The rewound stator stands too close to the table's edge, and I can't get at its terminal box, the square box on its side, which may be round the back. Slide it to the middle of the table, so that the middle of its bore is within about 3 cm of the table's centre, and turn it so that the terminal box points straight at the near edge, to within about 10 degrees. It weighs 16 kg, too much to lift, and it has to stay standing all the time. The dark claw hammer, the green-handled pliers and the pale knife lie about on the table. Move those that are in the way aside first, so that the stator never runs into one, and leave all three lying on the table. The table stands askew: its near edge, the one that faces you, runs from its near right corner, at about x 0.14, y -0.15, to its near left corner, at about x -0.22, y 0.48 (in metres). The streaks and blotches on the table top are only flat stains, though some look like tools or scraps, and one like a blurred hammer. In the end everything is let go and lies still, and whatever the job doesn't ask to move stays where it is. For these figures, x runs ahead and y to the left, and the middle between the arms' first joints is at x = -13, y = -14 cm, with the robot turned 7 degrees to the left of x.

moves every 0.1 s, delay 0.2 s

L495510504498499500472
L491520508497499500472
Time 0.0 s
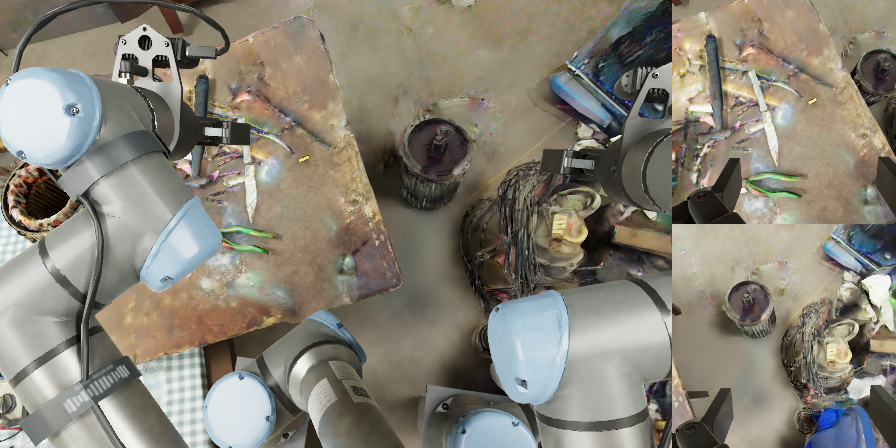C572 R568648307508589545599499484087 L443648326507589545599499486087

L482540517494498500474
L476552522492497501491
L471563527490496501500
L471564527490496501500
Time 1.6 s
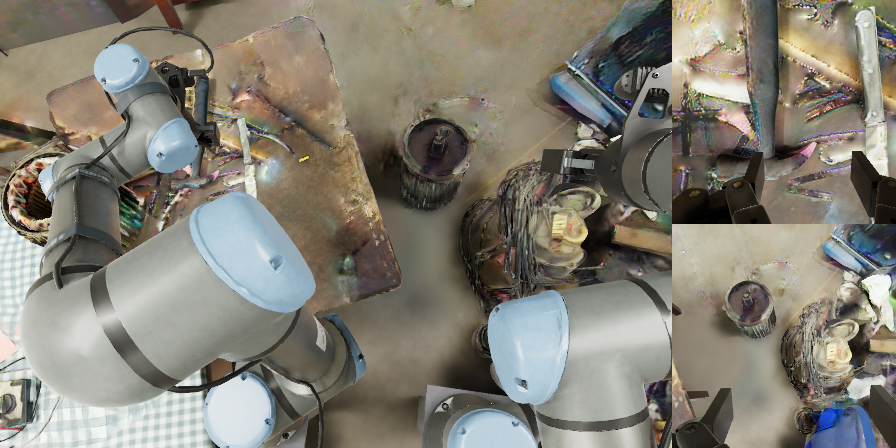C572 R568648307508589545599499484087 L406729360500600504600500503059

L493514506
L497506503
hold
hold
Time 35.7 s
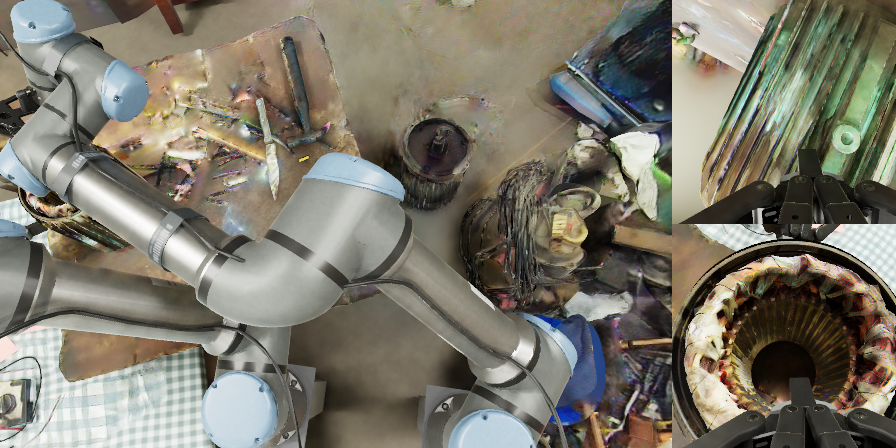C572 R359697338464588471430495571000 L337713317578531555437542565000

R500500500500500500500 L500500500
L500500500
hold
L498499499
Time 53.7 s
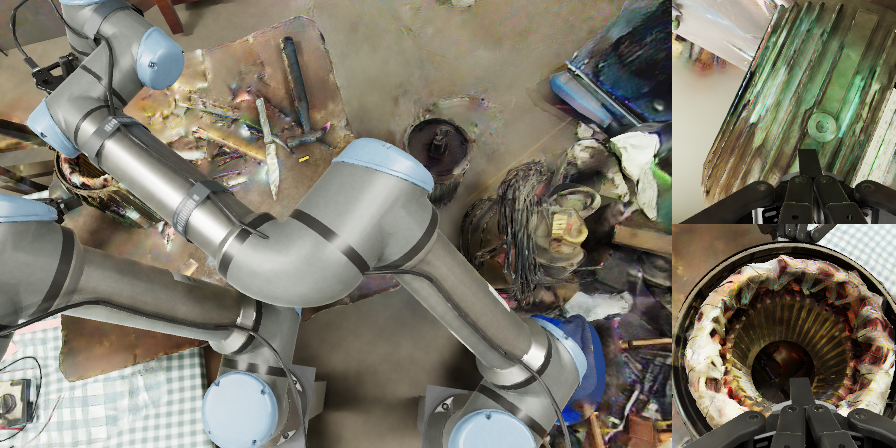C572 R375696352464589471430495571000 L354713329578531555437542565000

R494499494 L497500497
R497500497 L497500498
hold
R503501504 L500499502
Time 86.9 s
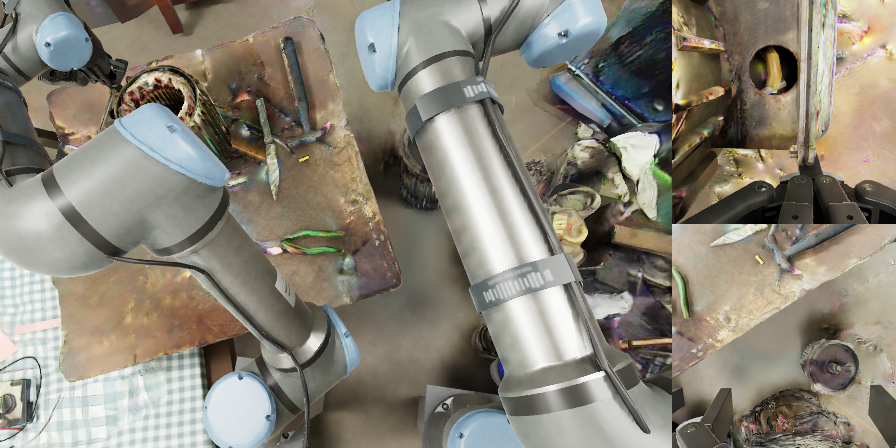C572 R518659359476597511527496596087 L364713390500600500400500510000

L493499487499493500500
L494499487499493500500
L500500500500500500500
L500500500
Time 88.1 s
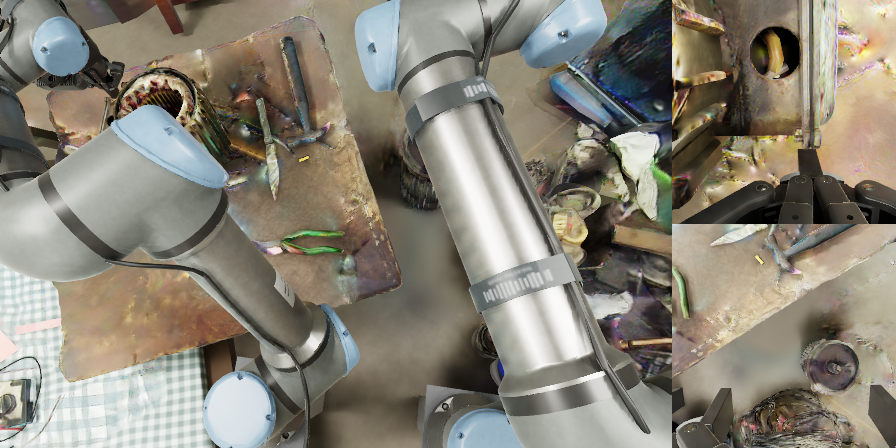C572 R518659359476597511527496596087 L363712388500600500400500505000

L495498493500495501500
L496498492500494501500
L496499490500494500500
L495499488500494500500
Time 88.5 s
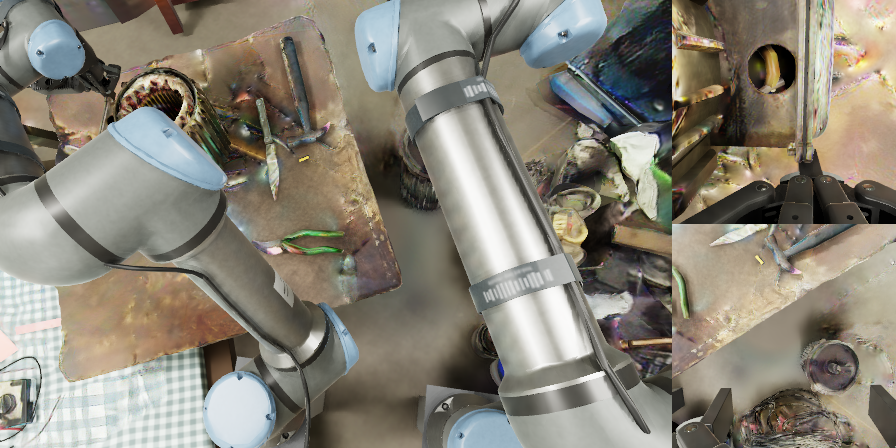C572 R518659359476597511527496596087 L362712386500600500400500500000

L495499487499494500500
L495499487499493500500
L495499487499493500500
L495500486499493500500
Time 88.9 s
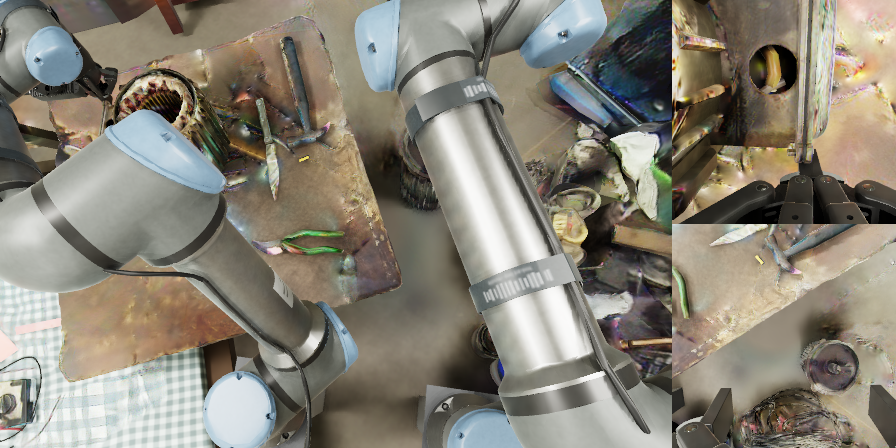C572 R518659359476597511527496596087 L360712383500600500400500493000

L496500487499494500500
L496500486499494500500
L496500486499494500500
L497499487500493500500
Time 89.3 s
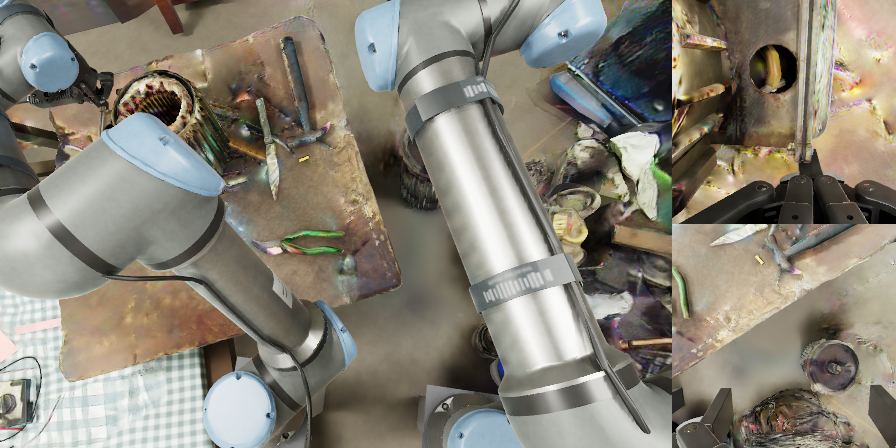C572 R518659359476597511527496596087 L359712379500600500401500485000

L497499487499493500500
L497499487499493500500
L497500487499494500500
L500500500500500500500
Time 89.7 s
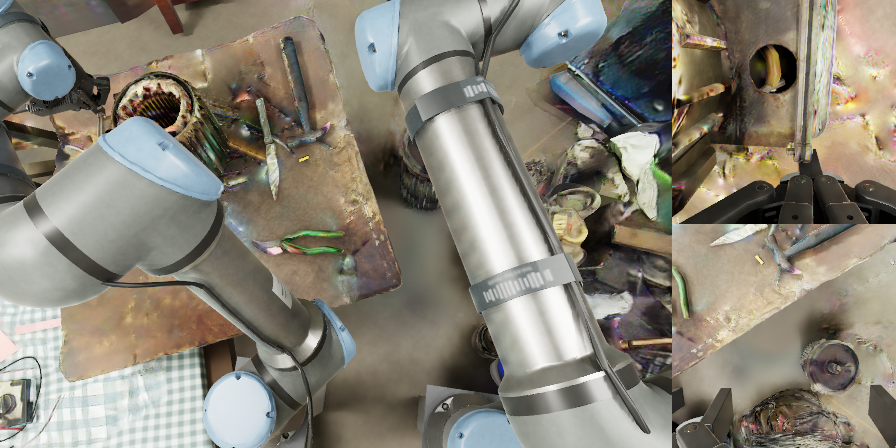C572 R518659359476597511527496596087 L358712376500600500403500478000

L500500500
L501499511
L502498508
L501500504
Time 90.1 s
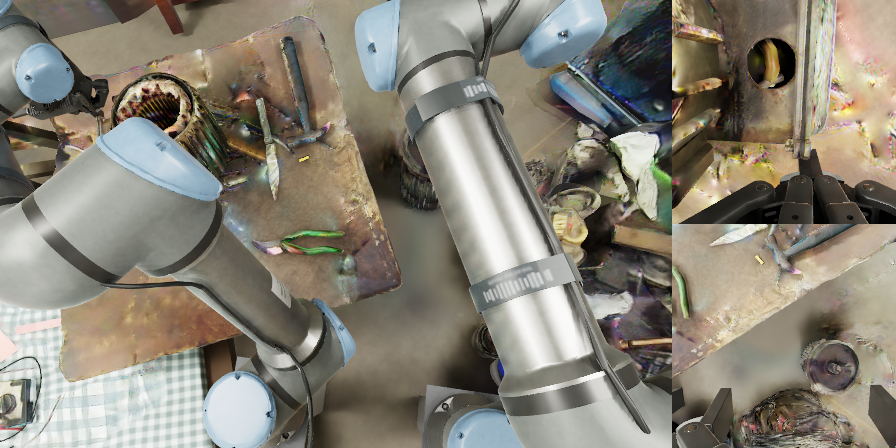C572 R518659359476597511527496596087 L357712376500600500403500477000

L501500496
L501500492
L500500490
L499498493500498501500
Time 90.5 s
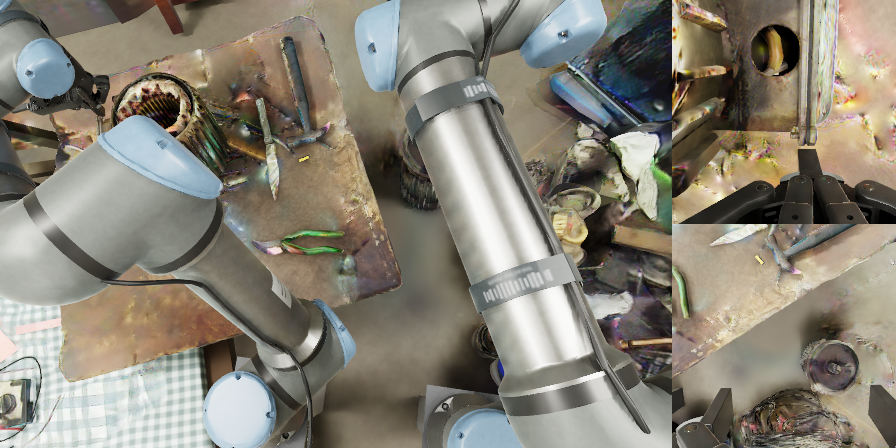C572 R518659359476597511527496596087 L358713376501600500403501477000

L498498493499497501500
L498499492499495500500
L498499490500495500500
L498499487500494500500
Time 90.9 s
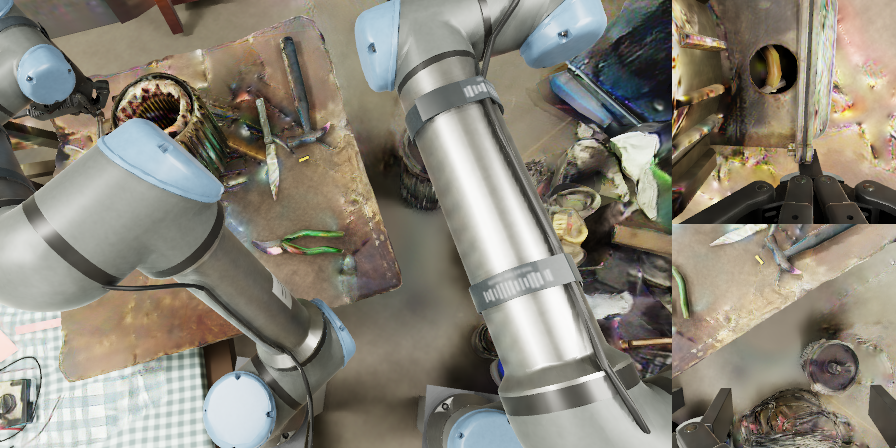C572 R518659359476597511527496596087 L358712374500600500403500475000

L498499487499494500500
L499499487499494500500
L499500487499493500500
L499500486499493500500
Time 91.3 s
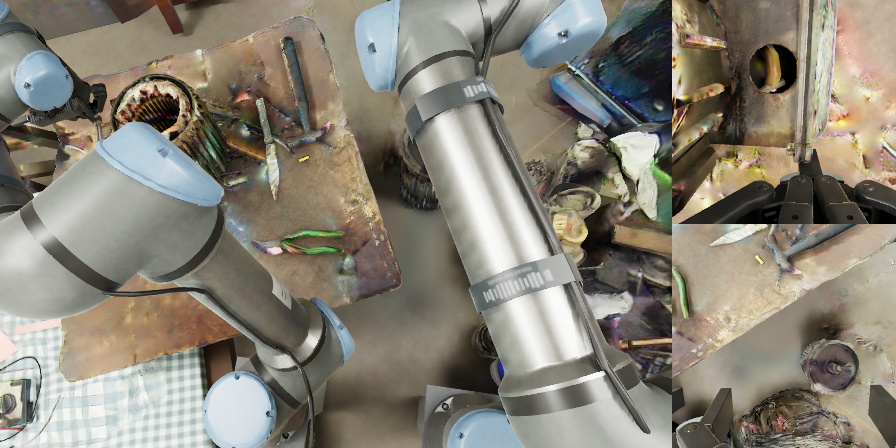C572 R518659359476597511527496596087 L357712371500600500405500467000

L499500487499494500500
L500500486499494500500
L500500486499494500500
L500500487499494500500
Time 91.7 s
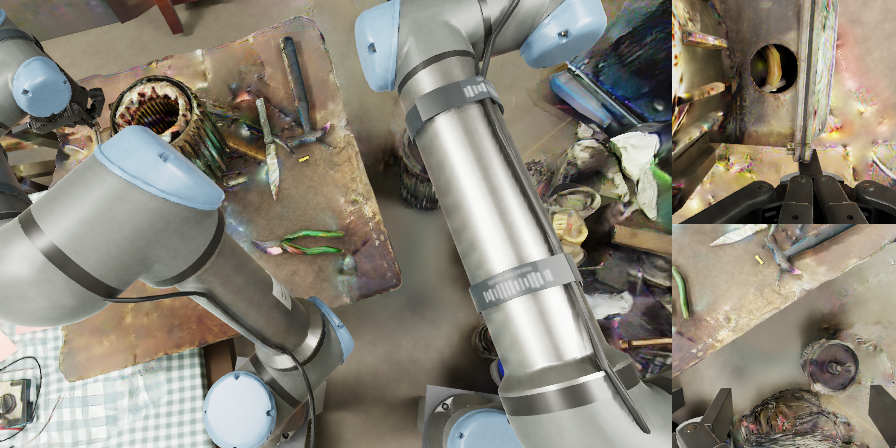C572 R518659359476597511527496596087 L356712367500600500408500460000

L501500487500494500500
L501500487500494500500
L501500487499493499500
L501500488499494499500
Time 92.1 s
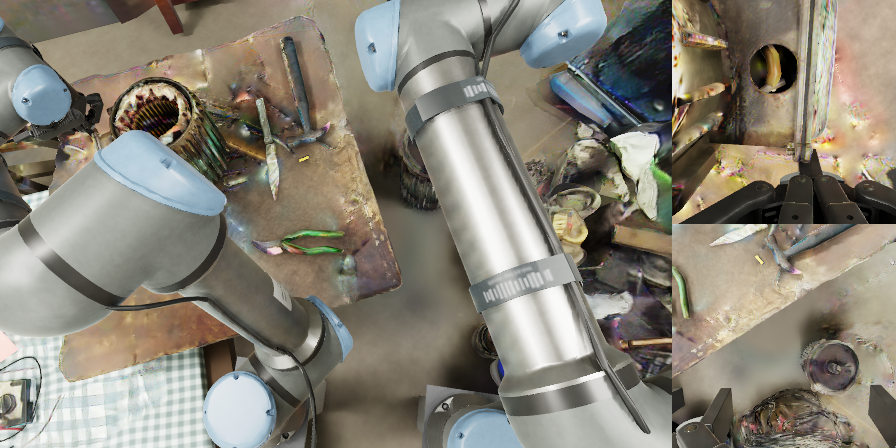C572 R518659359476597511527496596087 L356712364500600500411500454000

L502500486499494500500
L502500486499494500500
L502500487499494500500
L502500488499494499500
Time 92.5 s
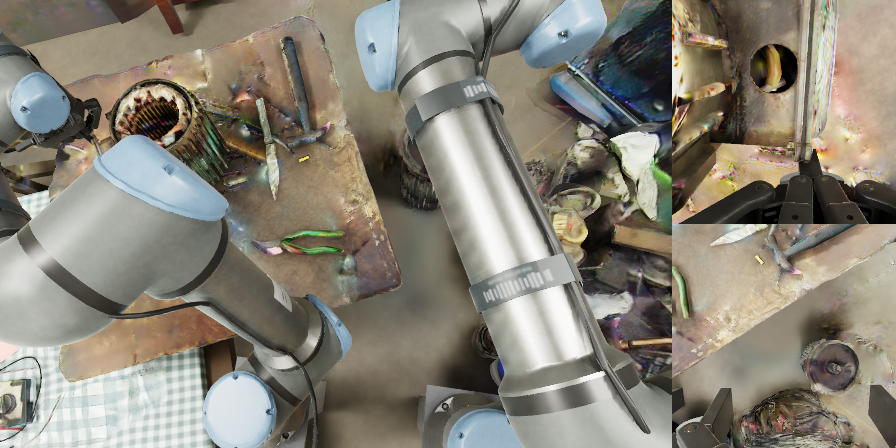C572 R518659359476597511527496596087 L356712360500600500415500447000

L503500487500494500500
L503500487500494500500
L503501487499494500500
L503501488499494499500
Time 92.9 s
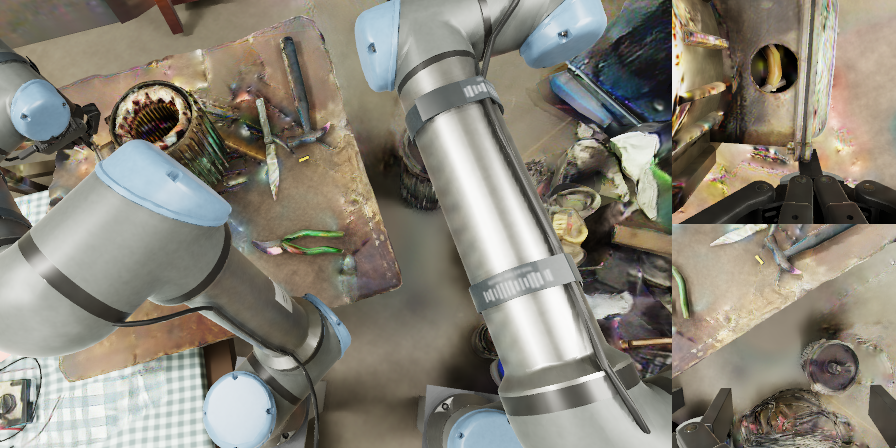C572 R518659359476597511527496596087 L357712356499600500419500441000

L504501487499493499500
L504500486499493499500
L500500500500500500500
L500500500
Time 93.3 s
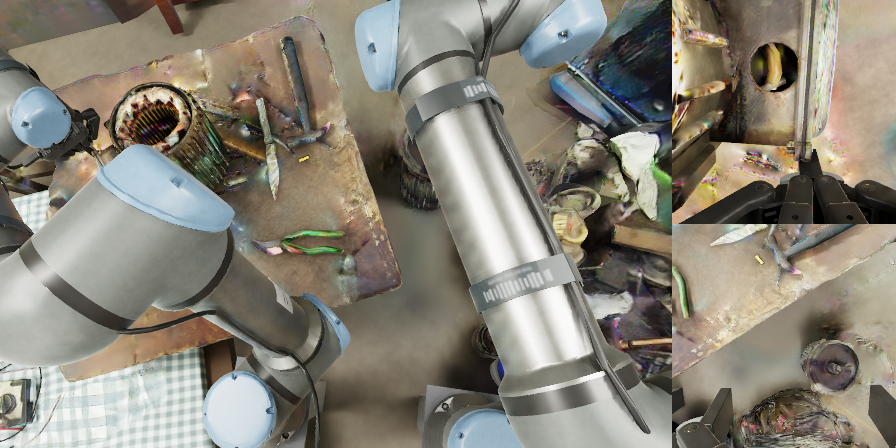C572 R518659359476597511527496596087 L357712355500600500422500437000

L497499512500504500500
L498498507
L499500504
L502500496500502500500
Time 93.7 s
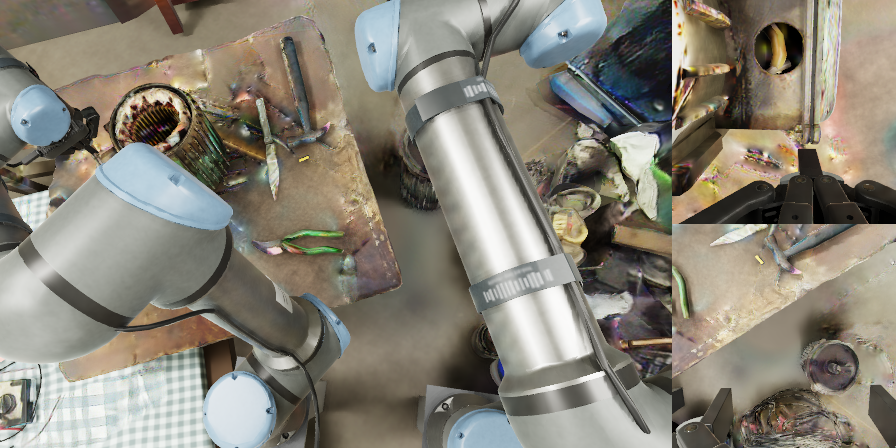C572 R518659359476597511527496596087 L356712356500600500422500437000

L504499492500505500500
L504499491500503500500
L502498493500499501500
L502499494500496501500
